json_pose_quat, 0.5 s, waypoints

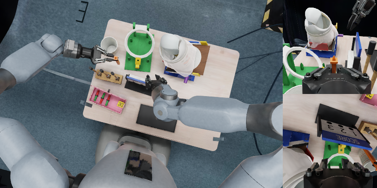R 409 21 220, 44 26 -86, -29 95 13, 35. L 452 212 173, 13 -90 -42, -99 -15 0, 12. Camera 273 36 1138, 4 1 -100, 26 -97 0
{"right": {"position": [0.409, 0.021, 0.220], "rotation": [0.243, -0.125, 0.956, 0.102], "gripper": 0.035}, "left": {"position": [0.452, 0.212, 0.173], "rotation": [0.352, 0.640, -0.549, 0.407], "gripper": 0.012}}

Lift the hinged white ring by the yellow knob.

{"right": {"position": [0.448, 0.082, 0.152], "rotation": [0.154, -0.093, 0.983, 0.044], "gripper": 0.036}, "left": {"gripper": 0.000}}
